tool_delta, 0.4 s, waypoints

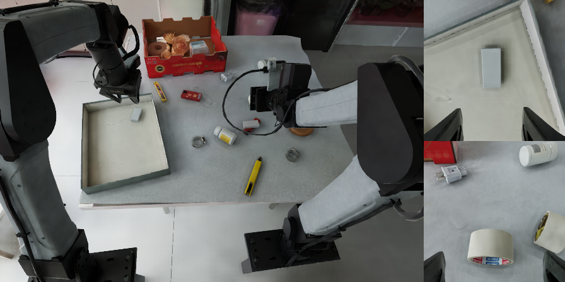R 191 464 510, -9 54 84, 99 -3 13, 76. L -213 454 453, 1 99 15, 100 0 -6, 47. Camera 556, 5 82 57, 100 -6 0

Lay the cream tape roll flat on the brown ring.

R479500506498496508500 L500500500500500500501
